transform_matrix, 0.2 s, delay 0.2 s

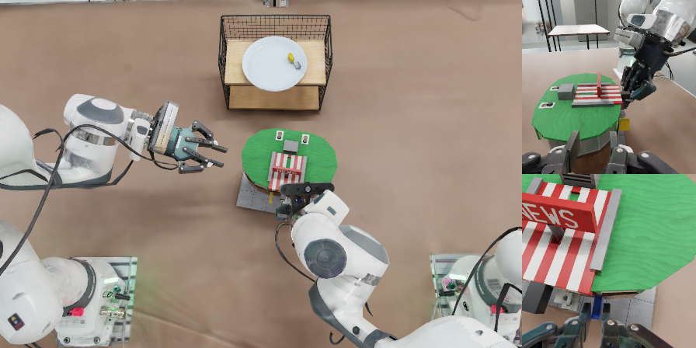R 190 -48 129, 49 1 -87, 3 -100 0, 14. L 292 151 224, -19 -91 -37, -98 21 -1, 31. Camera -41 28 1065, 32 2 -95, -1 -100 -3
right matrix: 0.874 0.029 0.486 0.190 0.027 -1.000 0.010 -0.048 0.486 0.004 -0.874 0.129; gripper: 0.014
left matrix: -0.090 -0.977 -0.192 0.292 -0.361 0.212 -0.908 0.151 0.928 -0.012 -0.371 0.224; gripper: 0.031

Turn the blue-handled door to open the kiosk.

right matrix: 0.892 0.098 0.441 0.190 0.091 -0.995 0.036 -0.062 0.443 0.008 -0.897 0.129
left matrix: -0.089 -0.977 -0.192 0.292 -0.361 0.212 -0.908 0.151 0.928 -0.012 -0.371 0.224
